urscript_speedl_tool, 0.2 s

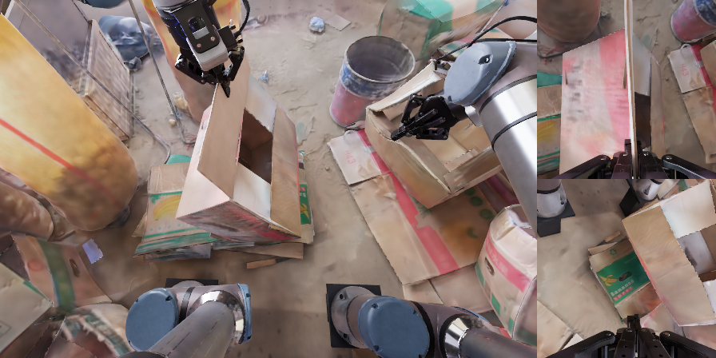R 305 440 323, -51 86 2, -74 -45 49, 0. L -96 332 357, 17 99 0, 98 -17 -6, 5. Camera 945, -1 91 42, 100 1 0

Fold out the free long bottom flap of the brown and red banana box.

speedl(in_tool([0.000, 0.000, 0.000, 0.00, 0.00, 0.00]), a=5) # right
rq_move(255) # right
speedl(in_tool([0.001, 0.035, 0.034, -0.02, -0.02, 0.00]), a=5) # left
rq_move(255) # left
